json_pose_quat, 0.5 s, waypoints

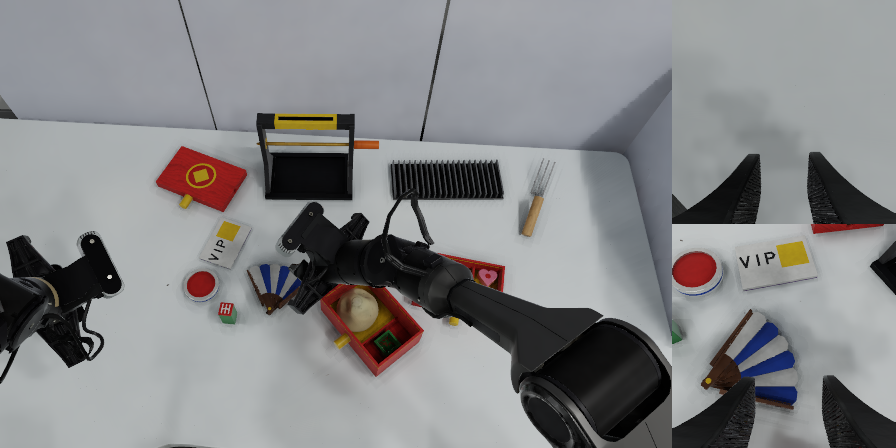R 365 26 99, 37 55 -75, 86 -51 4, 36. L 268 331 156, 40 23 -89, -75 -47 -46, 25. Camera 11 -37 827, 50 2 -87, 5 -100 0
{"right": {"position": [0.365, 0.026, 0.099], "rotation": [0.156, -0.811, -0.468, -0.315], "gripper": 0.036}, "left": {"position": [0.268, 0.331, 0.156], "rotation": [0.202, -0.849, 0.472, -0.125], "gripper": 0.025}}

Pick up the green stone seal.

{"right": {"position": [0.303, 0.123, 0.079], "rotation": [0.225, -0.673, -0.663, -0.237], "gripper": 0.037}, "left": {"position": [0.253, 0.380, 0.158], "rotation": [0.141, -0.962, 0.178, -0.153]}}
